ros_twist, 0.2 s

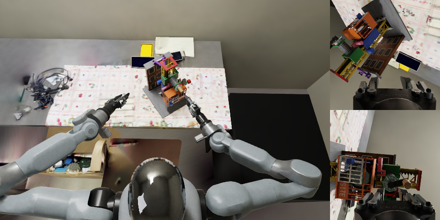R 527 -138 249, 86 51 1, -4 5 100, 33. L 520 177 304, 80 -40 -45, 14 85 -51, 50. Camera -1 -19 1221, 43 -1 -90, -2 -100 0

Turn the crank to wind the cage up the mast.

right_twist: {linear: {x: 0.007, y: -0.002, z: -0.002}, angular: {x: 1.01, y: 0.60, z: -0.01}}
right_gripper: {position: 0.034}
left_twist: {linear: {x: 0.000, y: 0.000, z: 0.000}, angular: {x: 0.00, y: 0.00, z: 0.00}}
left_gripper: {position: 0.050}
